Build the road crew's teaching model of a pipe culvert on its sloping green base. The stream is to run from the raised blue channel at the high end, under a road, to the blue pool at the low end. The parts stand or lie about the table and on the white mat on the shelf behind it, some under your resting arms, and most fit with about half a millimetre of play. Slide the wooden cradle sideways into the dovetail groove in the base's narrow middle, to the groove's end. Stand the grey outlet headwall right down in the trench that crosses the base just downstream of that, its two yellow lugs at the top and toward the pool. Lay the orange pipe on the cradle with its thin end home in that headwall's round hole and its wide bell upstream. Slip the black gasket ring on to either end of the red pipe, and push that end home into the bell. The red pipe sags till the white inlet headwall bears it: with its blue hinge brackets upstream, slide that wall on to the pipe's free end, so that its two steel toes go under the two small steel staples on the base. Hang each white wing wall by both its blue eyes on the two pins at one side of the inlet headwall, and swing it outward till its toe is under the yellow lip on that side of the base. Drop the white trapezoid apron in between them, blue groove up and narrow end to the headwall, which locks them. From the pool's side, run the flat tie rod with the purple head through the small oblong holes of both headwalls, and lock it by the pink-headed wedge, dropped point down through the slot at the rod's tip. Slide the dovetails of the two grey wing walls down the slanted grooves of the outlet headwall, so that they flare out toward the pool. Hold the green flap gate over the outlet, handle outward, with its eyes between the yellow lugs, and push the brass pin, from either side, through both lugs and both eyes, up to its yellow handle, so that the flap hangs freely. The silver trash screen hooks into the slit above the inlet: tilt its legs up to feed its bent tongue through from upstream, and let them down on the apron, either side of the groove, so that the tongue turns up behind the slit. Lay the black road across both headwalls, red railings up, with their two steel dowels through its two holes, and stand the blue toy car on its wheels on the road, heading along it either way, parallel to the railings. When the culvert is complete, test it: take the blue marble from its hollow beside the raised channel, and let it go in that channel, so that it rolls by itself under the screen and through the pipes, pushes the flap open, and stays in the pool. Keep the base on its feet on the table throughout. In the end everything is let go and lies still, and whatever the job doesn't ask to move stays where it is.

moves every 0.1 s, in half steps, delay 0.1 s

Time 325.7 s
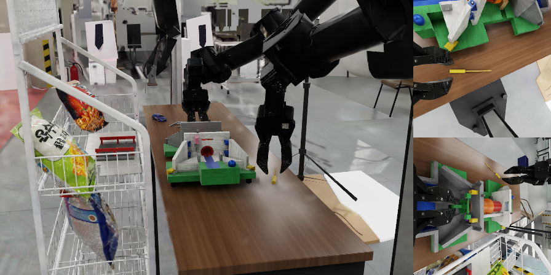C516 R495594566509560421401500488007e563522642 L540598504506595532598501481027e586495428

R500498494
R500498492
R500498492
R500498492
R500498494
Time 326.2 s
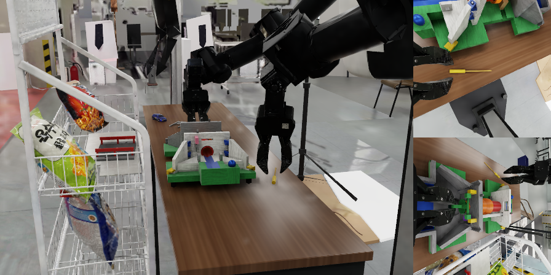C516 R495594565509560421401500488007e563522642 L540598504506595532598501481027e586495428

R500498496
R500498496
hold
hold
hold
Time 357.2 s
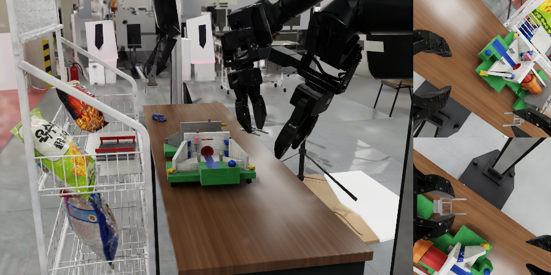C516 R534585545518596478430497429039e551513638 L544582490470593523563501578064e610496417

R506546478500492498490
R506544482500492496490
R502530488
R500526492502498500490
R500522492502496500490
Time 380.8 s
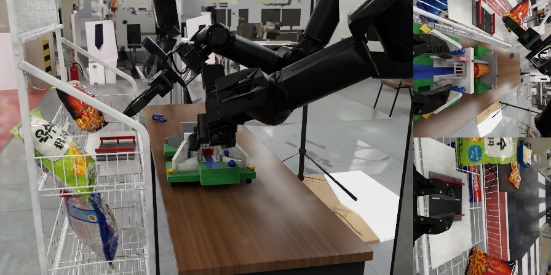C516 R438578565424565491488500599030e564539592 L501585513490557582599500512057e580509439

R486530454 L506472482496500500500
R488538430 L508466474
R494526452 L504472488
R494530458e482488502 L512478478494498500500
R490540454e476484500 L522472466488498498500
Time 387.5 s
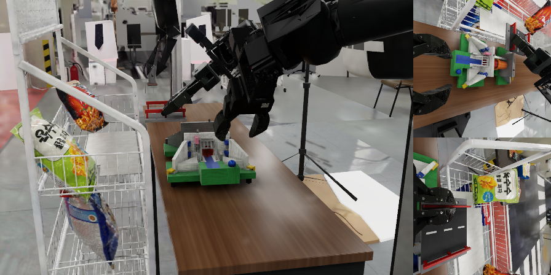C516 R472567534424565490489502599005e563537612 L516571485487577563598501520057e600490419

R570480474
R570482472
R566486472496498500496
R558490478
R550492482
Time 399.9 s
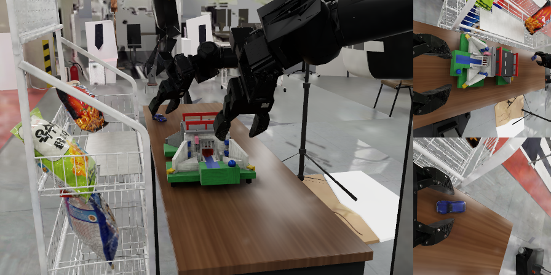C516 R454600661461577551580500560056e563531628 L516571485487577563598501520057e600490419

R498514504
R500514506
R498514504
R498508502500500500460
R500502500500500500460
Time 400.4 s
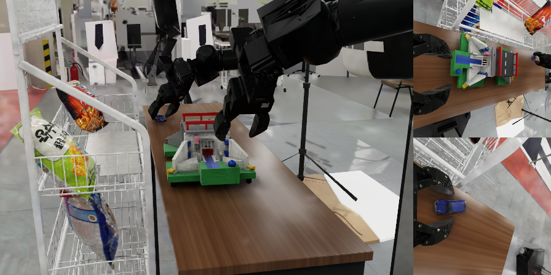C516 R453603662462577551580500560052e562531627 L516571485487577563598501520057e600490419

R500500500500500500465
R502500500500502500483
R500500500500500500483
R500500500500500500483
hold
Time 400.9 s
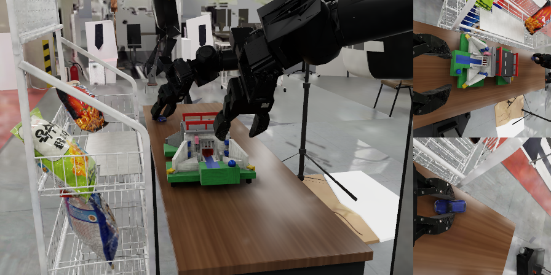C516 R453604662462577552581500559031e562531628 L516571485487577563598501520057e600490419

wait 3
R500460502
R500420502
R494384504
R494378502
R498380492
R500380486500496502490
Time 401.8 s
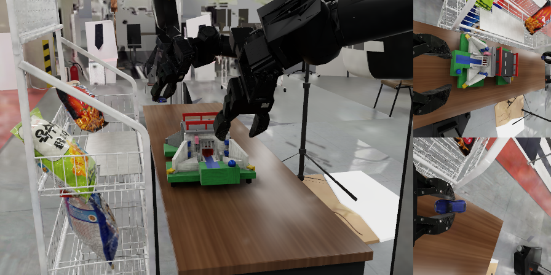C516 R455580661463577552581499559031e564530633 L516571485487577563598501520057e600490419

R508398454500486502490e510492522
R516412434500482504490e520500520
R525454422500480502490
R525482426500480502490
R526496430500482500490
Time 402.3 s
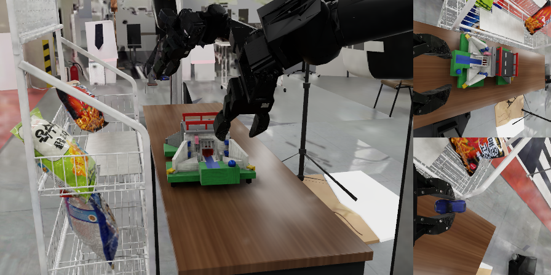C516 R458563648456577546573501569031e567529636 L516571485487577563598501520057e600490419

R516496454500490500490
R514496452500488502490
R520500440500484502490e520502514
R527502426500482500490e520486536
R518500454500488500490
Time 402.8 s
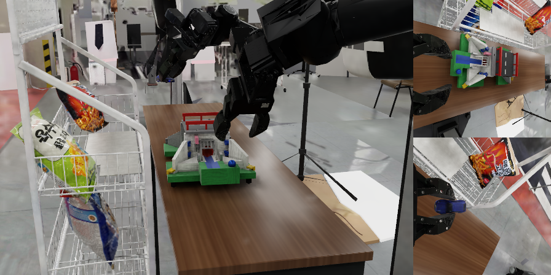C516 R463562633450577539563502577031e572532637 L516571485487577563598501520057e600490419

R518500454502488500490
R522502440500486500490
R525502426500482500490
R518502452500488500490
R518500452500488500490
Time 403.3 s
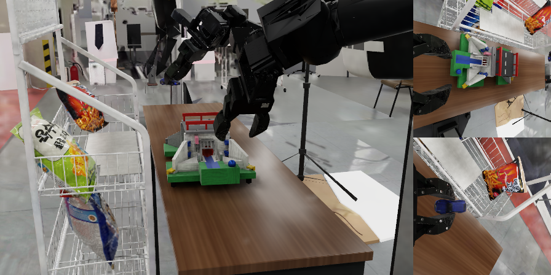C516 R468562619445577533554502584031e574528643 L516571485487577563598501520057e600490419

R522498442500486500490e500488514
R526500428500482500490
R516498452500488500490
R516498452500488500490
R518496442500484502490
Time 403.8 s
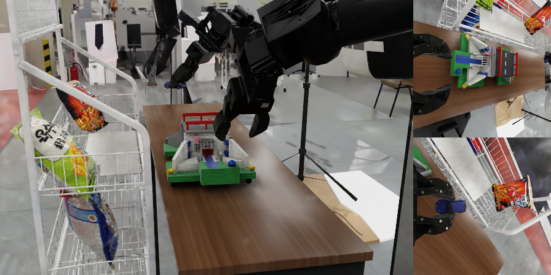C516 R473563606442577526544502590031e574526645 L516571485487577563598501520057e600490419

R527500426498480500490
R516500450498488500490
R516498450500488500490
R520498440500486502490e486492500
R526498428500482502490
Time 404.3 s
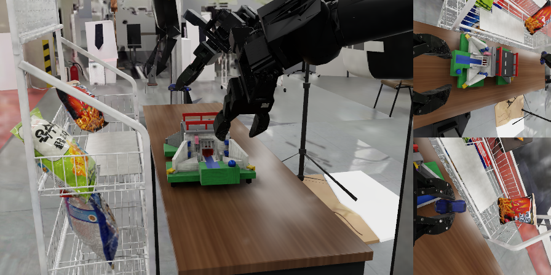C516 R478563592439577519532503595031e572526645 L516571485487577563598501520057e600490419

R518500450500488500490
R516498450498488500490
R518496442500486500490
R527498426498482500490
R516498452500488502490e490504488
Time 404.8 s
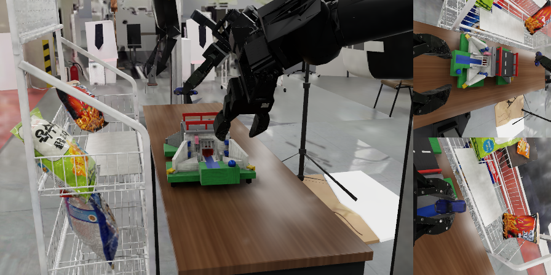C516 R483563577437577510520504598031e569525643 L516571485487577563598501520057e600490419

R516500452500488502490
R520498438500484500490
R527498426498482500490
R516496452498488500490
R518500450500488500490
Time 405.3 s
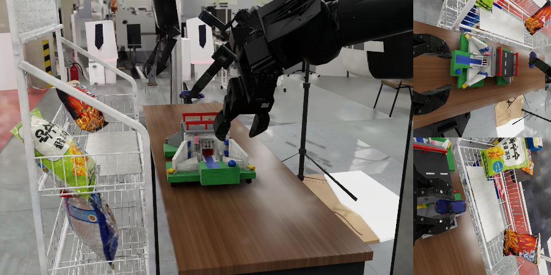C516 R488563563436577502508504600031e565526639 L516571485487577563598501520057e600490419

R520498440500484502490
R527500426498482502490
R516500452498488500490
R516504454500490500490
R516508452500488500490
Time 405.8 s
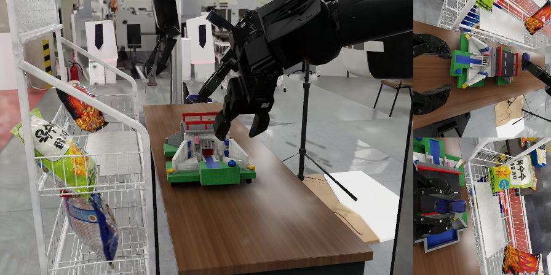C516 R493563550436576494496505600031e562527634 L516571485487577563598501520057e600490419

R520512446500486500490e484500480
R512508462500490500490e484494488
R506514476
R502522490
R502524496
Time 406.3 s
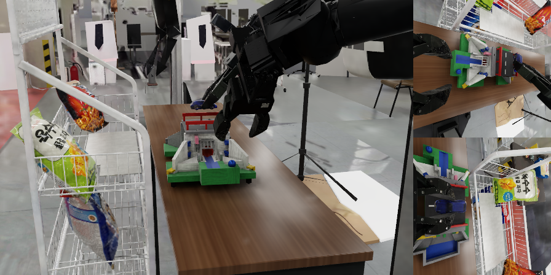C516 R496565541436576489488505599031e560528630 L516571485487577563598501520057e600490419

R504520496
R502518496e498494506
R502518498e496492506
R500516500
R500514500
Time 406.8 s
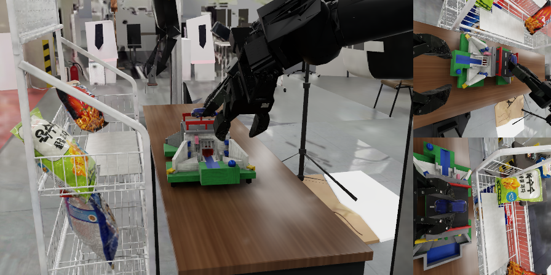C516 R497570540437577489488505599031e560528630 L516571485487577563598501520057e600490419

R500508500
R500504500
hold
hold
R500508498
R500514498
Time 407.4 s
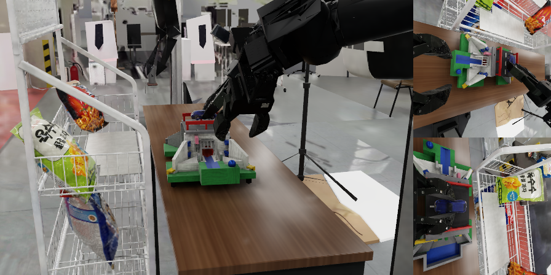C516 R496572540437577489488505599031e560528630 L516571485487577563598501520057e600490419

R502512498
R502512498
R500514498498500500490
R502512500
R502508502
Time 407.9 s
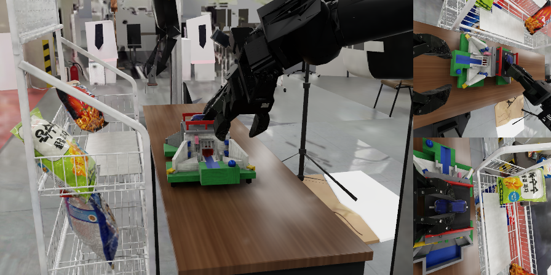C516 R496574539437576488488506599031e561529630 L516571485487577563598501520057e600490419

R500506502
R500506502
R500506502e494492506
R500504502e494492506
hold
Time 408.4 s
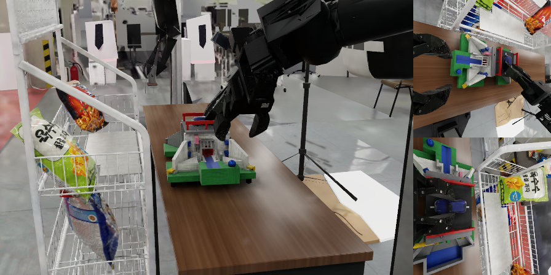C516 R497576539437576488488506599031e561529631 L516571485487577563598501520057e600490419

hold
hold
R498500500500500500518
R498500500500500500518
R500500500500500502516
